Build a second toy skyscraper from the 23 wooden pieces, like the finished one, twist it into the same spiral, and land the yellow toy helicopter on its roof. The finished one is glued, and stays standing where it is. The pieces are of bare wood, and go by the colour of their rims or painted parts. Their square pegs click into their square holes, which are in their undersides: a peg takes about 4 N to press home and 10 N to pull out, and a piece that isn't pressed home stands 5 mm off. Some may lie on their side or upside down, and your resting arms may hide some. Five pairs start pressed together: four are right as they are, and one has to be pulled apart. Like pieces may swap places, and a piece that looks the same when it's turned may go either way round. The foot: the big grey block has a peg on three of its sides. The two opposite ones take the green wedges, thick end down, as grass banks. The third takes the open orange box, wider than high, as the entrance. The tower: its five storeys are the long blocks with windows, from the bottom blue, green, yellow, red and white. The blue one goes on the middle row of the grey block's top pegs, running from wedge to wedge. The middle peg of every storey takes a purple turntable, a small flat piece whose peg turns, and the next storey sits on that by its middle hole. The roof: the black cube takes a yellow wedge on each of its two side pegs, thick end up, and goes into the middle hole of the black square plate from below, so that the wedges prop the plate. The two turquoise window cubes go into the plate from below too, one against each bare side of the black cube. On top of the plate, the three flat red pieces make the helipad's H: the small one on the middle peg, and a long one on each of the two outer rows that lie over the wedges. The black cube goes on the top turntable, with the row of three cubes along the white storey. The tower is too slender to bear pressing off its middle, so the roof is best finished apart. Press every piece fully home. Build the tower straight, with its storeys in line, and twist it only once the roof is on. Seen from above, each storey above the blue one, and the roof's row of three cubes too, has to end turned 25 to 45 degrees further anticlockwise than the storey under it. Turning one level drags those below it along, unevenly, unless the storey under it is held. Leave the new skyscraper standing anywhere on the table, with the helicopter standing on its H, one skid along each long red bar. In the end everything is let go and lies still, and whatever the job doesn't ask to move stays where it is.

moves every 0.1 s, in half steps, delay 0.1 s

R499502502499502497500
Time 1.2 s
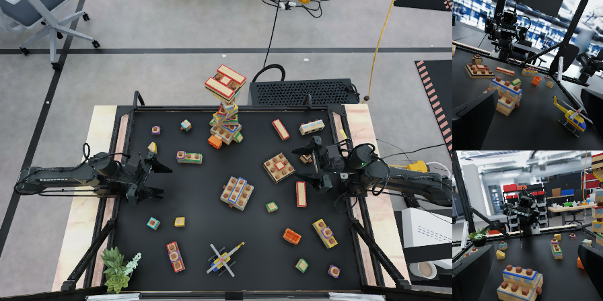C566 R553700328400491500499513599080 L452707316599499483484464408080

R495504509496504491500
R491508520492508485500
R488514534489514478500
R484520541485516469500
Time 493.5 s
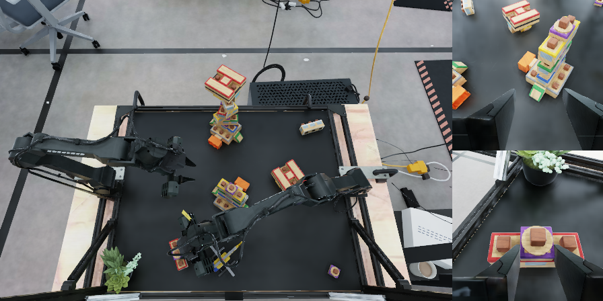C566 R461734262429564470461500592031 L474705322576565499499499400046

hold
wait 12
L472506501502500505500
L424514502501500514500
L412520502499500518500
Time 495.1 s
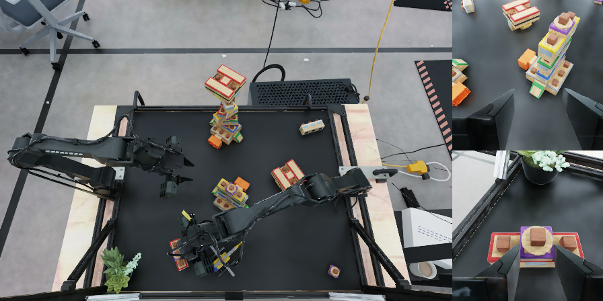C566 R461734262429564470461500592031 L467706322573568499500500400046

L450512500499500511500
L488502498
hold
hold
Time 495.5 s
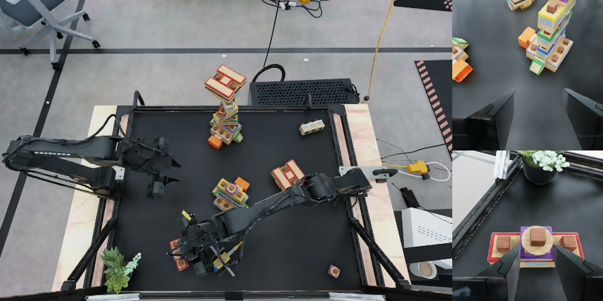C566 R461734262429564470461500592031 L461707322569572499499500400046

R502504501
hold
hold
hold
hold
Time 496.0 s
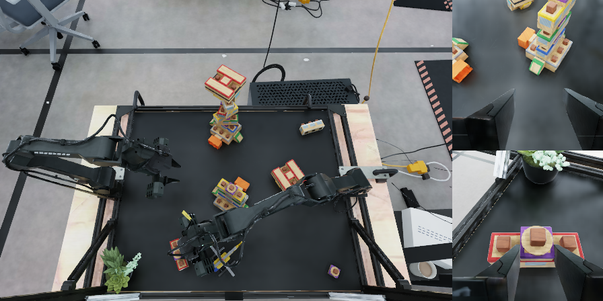C566 R461734262429564470461500592031 L461707322570572499499499400046

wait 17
R505490507501496498490
R518458526505488496490
R538418548507476495490
R562386566509468496490
R587372570509462496490
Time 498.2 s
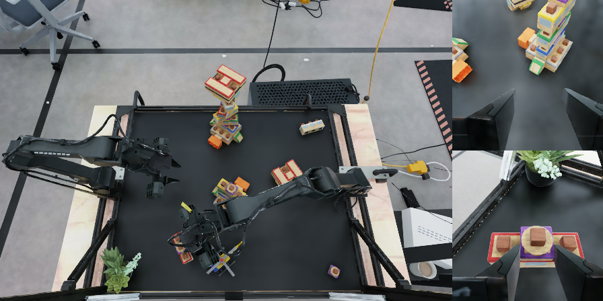C566 R470716272437568461446497584031 L461707322570572499499499400046

R602374572506460497490
R604384559503464499490
R593408546500472500490
R563444527499482502490
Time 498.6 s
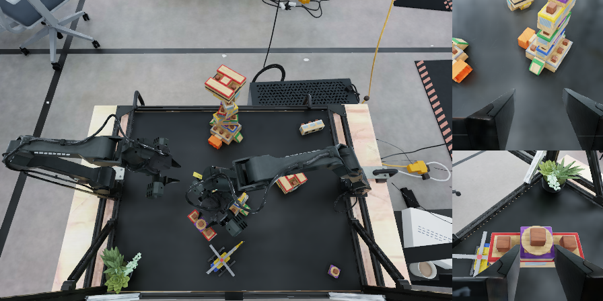C566 R488694283447568449428496570031 L461707322570572499499499400046

R526480510500492500490
R506498501
R499502502
hold
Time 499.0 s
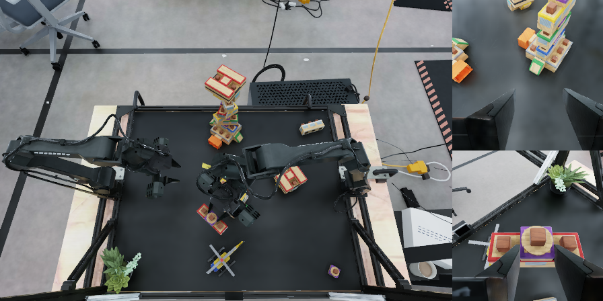C566 R490692284448568448427496568031 L461707322570572499499499400046

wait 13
R504502514500498500490
R520504547499492497490
R537508586499486497490
R553506608498482499490
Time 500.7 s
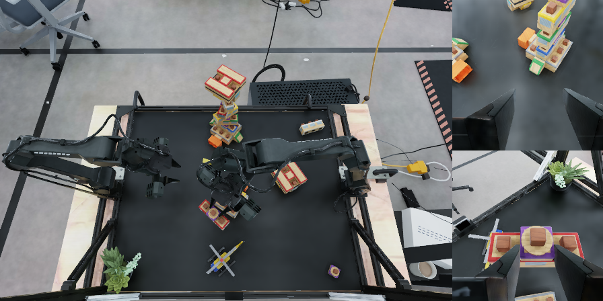C566 R493693293452569446424498565031 L461707322570572499499499400046

R561502606495482502490
R555496587491486504490
R538494555494492503490
R517496519
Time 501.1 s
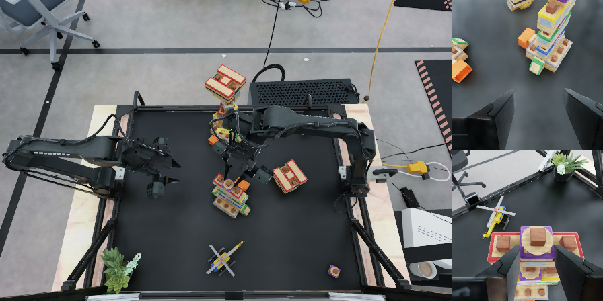C566 R504693311456565438418500558031 L461707322570572499499499400046

R504496502
hold
hold
hold
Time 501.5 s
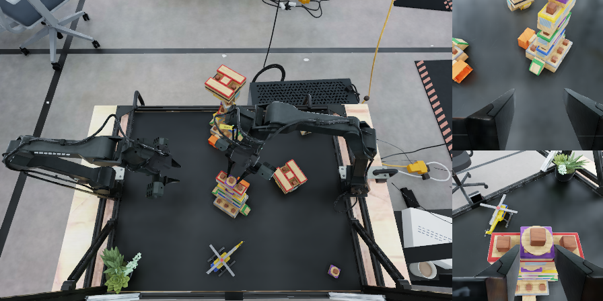C566 R504692311456565438418500557031 L461707322570572499499499400046

hold
hold
hold
hold
R498502504
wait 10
R501508498
R501518498
R501516498
R501512498
R500508500
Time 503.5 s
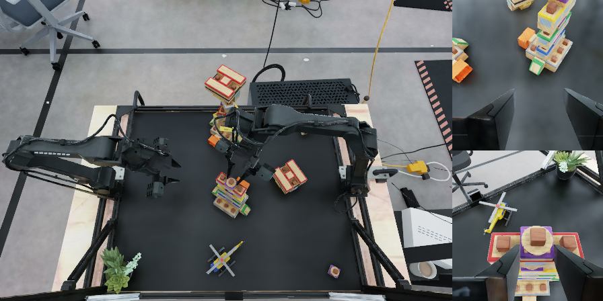C566 R504695311456565438418500557031 L461707322570572499500499400046

R500508500
R502510501
R501508503
R501508498
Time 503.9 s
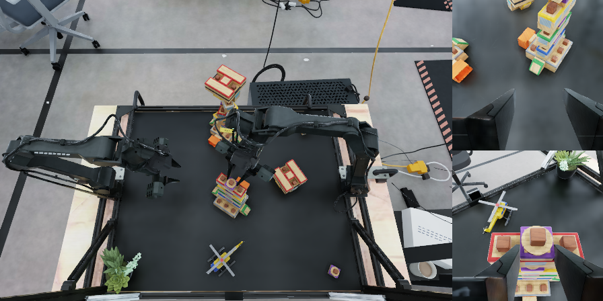C566 R504696311456565438418499557031 L461707322570572499500499400046

R500512500
R502514501
R500512500
R501512503
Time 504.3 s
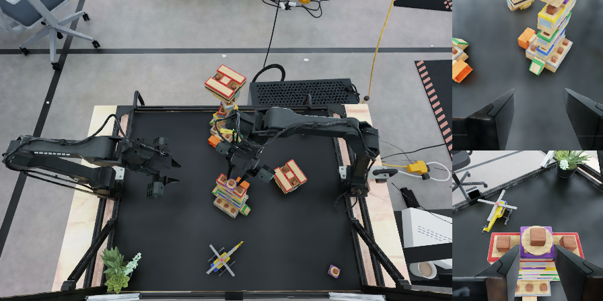C566 R504698311456564438418499557031 L461707322570572499500499400046

R500512500
R500512500
R501514498
R501512503
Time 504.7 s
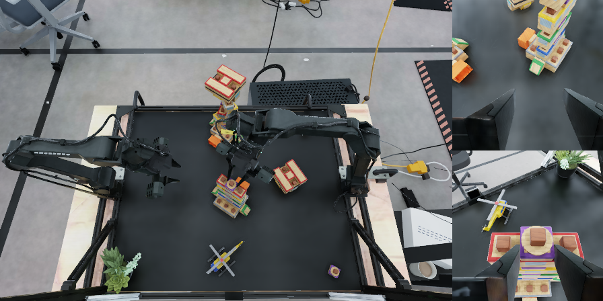C566 R504699311455564437418499557031 L461707322570572499500499400046

R500510500
R500508500
R502508501
R502504501
R501502503
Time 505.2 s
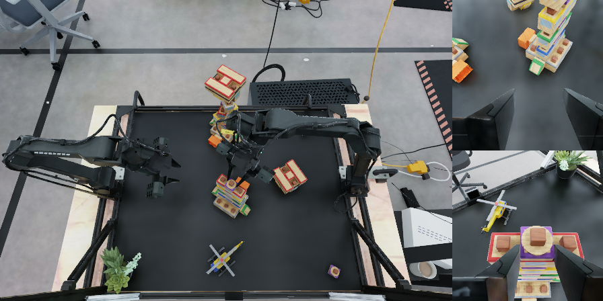C566 R504699311455564437418499557031 L461707322570572499499499400046

R499498502
R500496500
hold
hold
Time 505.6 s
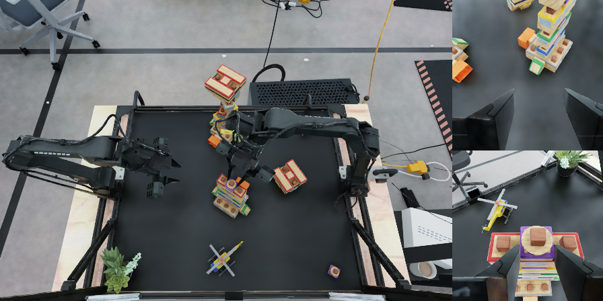C566 R504699311456565438418500557031 L461707322570572499499499400046

hold
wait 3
R500500500500502500514
R500500500498502499506
hold
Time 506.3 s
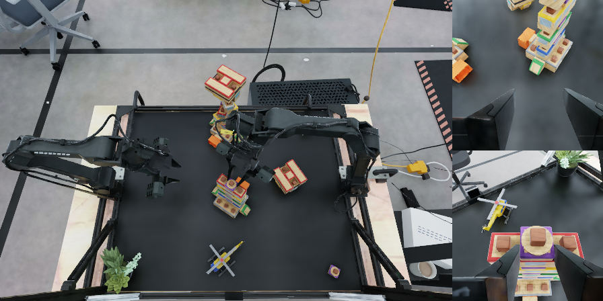C566 R504699311456565438418500558039 L461707322570572499499499400046

hold
hold
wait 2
R503490506
R508476511502498501500
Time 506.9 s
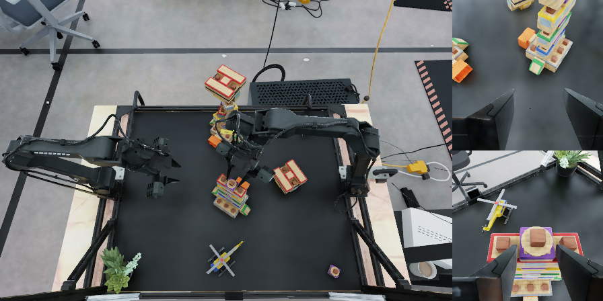C566 R504699311456565438418500558037 L461707322570572499499499400046

R510466515
R509468512
R505480507
R503494504
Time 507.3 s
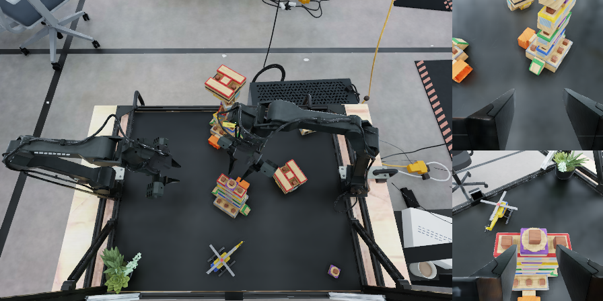C566 R506692314456565438418500557037 L461707322570572499499499400046

hold
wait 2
R504502505504502497500
R519506519513508493500
R539510542526516487500
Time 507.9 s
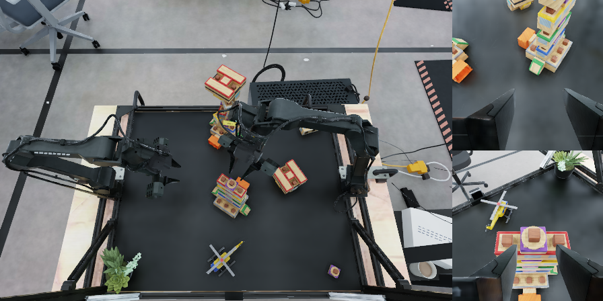C566 R507693315456568441419499559037 L461707322570572499499499400046

R560514560536522481500
R578514574544526478500
R590512577547524476500
R596504575546524475500
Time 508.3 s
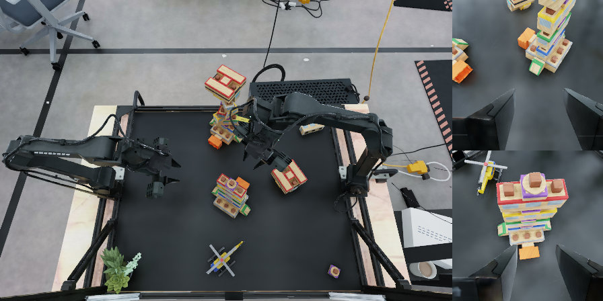C566 R521695329460586470429491570037 L461707322570572499499499400046

R592500566540520476500
R577498556533516481500
R548496533521510491500
R521498516509504496500
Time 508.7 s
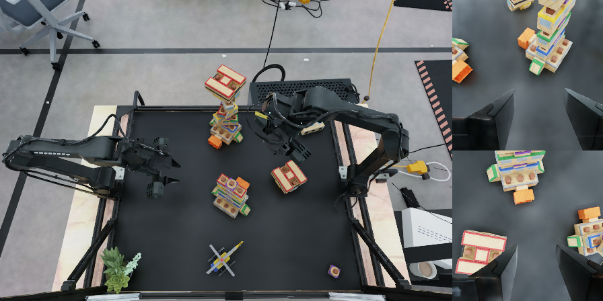C566 R537695340470595495435483574037 L461707322570572499499499400046

R505500503
hold
hold
hold
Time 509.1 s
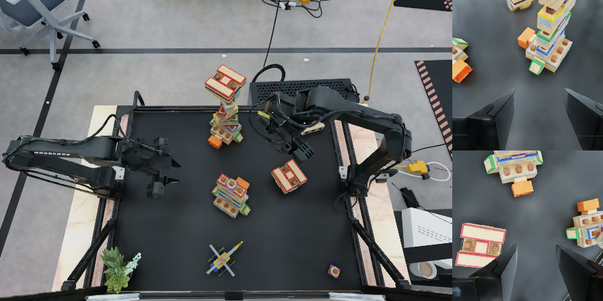C566 R537695340470595495435483574037 L461707322570572499499499400046

hold
R504512518503506495500
R520552568511518479500
R551598624519534460500
R592630662526544444500
R635638667526546432500
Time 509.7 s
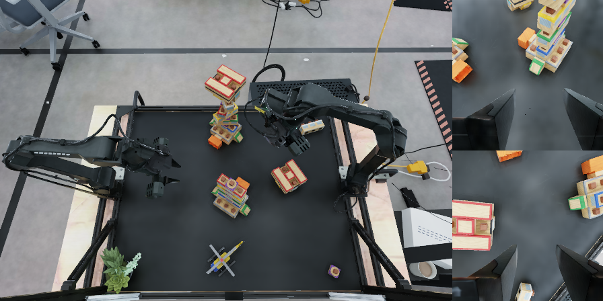C566 R547711361494599510448488584037 L461707322570572499499499400046

R664628646521544427500
R672604610514536432500
R651576571507528445500
R598544538503516465500
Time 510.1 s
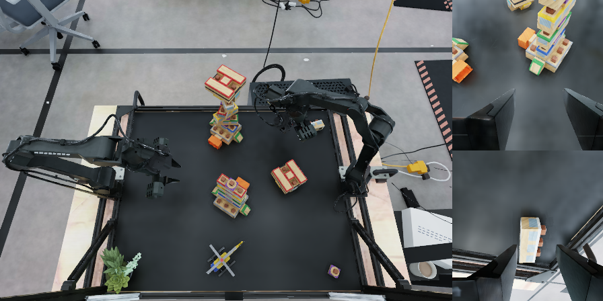C566 R579733385541590516468498595037 L461707322570572499499499400046

R538518514500506487500
R506502501
hold
hold
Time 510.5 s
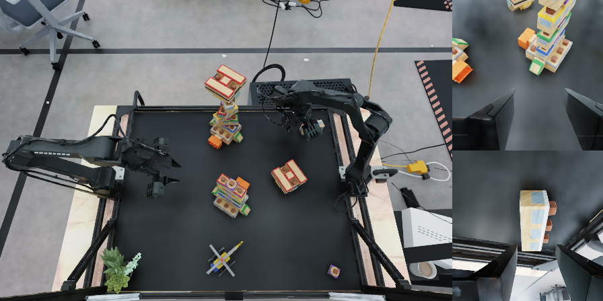C566 R584735386547587515470500595037 L461707322570572499499499400046

hold
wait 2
R506522501500500500510
R511544504500500500510
R515552506500500500506
